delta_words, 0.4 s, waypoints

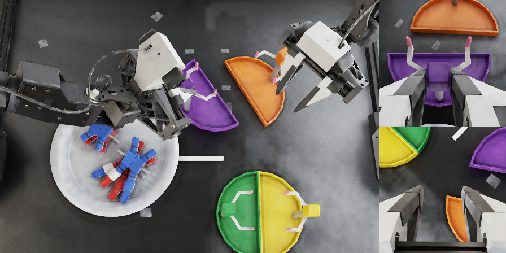R 176 646 240, -47 76 -45, -68 2 73, 37. L -2 656 264, 64 66 39, 53 -1 -85, 20. Camera 802, 0 96 28, 100 0 0

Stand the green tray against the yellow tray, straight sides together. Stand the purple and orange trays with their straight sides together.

R left 4 down 6 near 5 tipnear 1 ccw 1 tipleft 1 open 1 L right 29 down 5 near 5 tipaway 1 cw 2 tipright 1 close 20
